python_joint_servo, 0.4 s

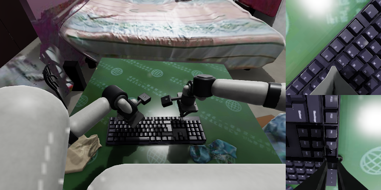R joints -48 44 -69 -109 -15 52 -63, 457 -136 54, -1 -1 -100, 100 2 -1, 14. L joints -10 40 -35 -127 39 78 9, 427 82 37, 27 -23 -94, -70 -72 -2, 0. Torso joints 284. Base. Camera 65 58 582, 70 -1 -72, 0 -100 1
right.servo_j([-0.838, 0.771, -1.204, -1.898, -0.257, 0.916, -1.105])
right.gripper.move(0.014)
left.servo_j([-0.182, 0.700, -0.619, -2.224, 0.684, 1.353, 0.150])
left.gripper.move(0.000)
torso.move(0.284)
base.move(0.000, 0.000, 0.000)

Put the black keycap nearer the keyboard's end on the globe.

right.servo_j([-0.852, 0.705, -1.130, -1.709, -0.277, 0.783, -1.166])
right.gripper.move(0.008)
left.servo_j([-0.166, 0.699, -0.622, -2.217, 0.687, 1.362, 0.158])
